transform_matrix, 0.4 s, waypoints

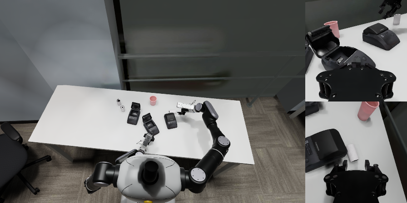R 616 -221 93, 37 54 -76, 93 -17 33, 41. L 400 6 66, 91 -32 -27, -37 -92 -14, 0. Camera -168 -1 1349, 56 1 -83, 6 -100 3
right matrix: -0.049 0.927 0.371 0.616 0.825 -0.172 0.539 -0.221 0.563 0.333 -0.756 0.093; gripper: 0.041
left matrix: 0.207 -0.368 0.906 0.400 -0.229 -0.919 -0.321 0.006 0.951 -0.141 -0.275 0.066; gripper: 0.000

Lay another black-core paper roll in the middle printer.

right matrix: -0.270 0.927 0.259 0.636 0.942 0.198 0.271 -0.192 0.200 0.317 -0.927 0.052; gripper: 0.040
left matrix: 0.206 -0.368 0.907 0.400 -0.227 -0.919 -0.321 0.006 0.952 -0.140 -0.273 0.066
